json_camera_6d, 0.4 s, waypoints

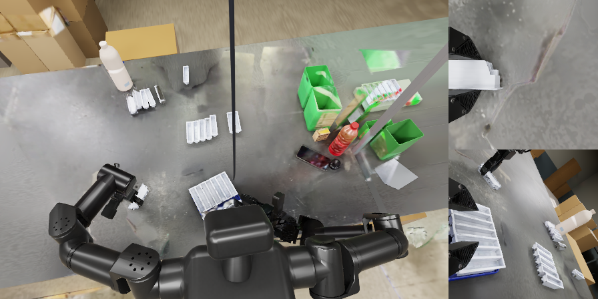R 65 220 1140, -73 -34 59, 68 -27 69, 42. L -434 260 1282, 2 46 89, -92 -34 20, 39. Camera 1268, -2 -46 -89
{"right": {"position": [0.065, 0.220, 1.140], "rotation": [0.075, -0.898, -0.433, 0.675, -0.273, 0.685], "gripper": 0.042}, "left": {"position": [-0.434, 0.260, 1.282], "rotation": [-0.395, 0.820, -0.413, -0.918, -0.344, 0.195], "gripper": 0.039}}

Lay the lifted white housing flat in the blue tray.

{"right": {"position": [0.065, 0.220, 1.140], "rotation": [0.075, -0.899, -0.432, 0.676, -0.273, 0.685], "gripper": 0.043}, "left": {"position": [-0.433, 0.258, 1.274], "rotation": [-0.395, 0.816, -0.423, -0.919, -0.341, 0.199], "gripper": 0.000}}
